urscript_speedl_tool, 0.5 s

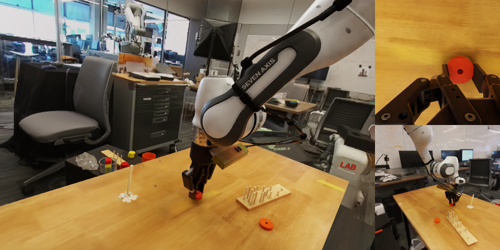R 76 378 544, -1 100 1, -65 0 -76, 36. Camera 401, 4 30 95, 99 -13 0

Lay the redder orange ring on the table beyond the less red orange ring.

speedl(in_tool([0.000, -0.001, 0.013, 0.00, 0.00, 0.00]), a=5)
rq_move(255)
